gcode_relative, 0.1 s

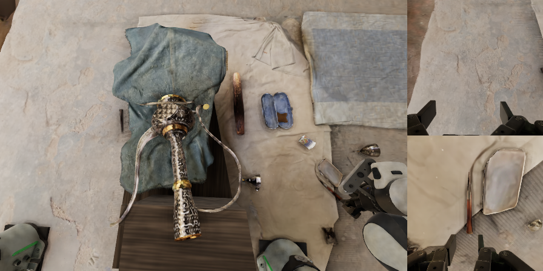R 225 -683 60, -14 -16 -98, 73 -68 0, 33. L 345 528 381, 46 -1 -89, 0 -100 1, 88. Camera 297 -196 685, 20 3 -98, 5 -100 -2

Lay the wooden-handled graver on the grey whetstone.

T1 G91 G1 X0.2 Y0.1 Z-2.6 A0.0 B0.0 C0.0 S33.5
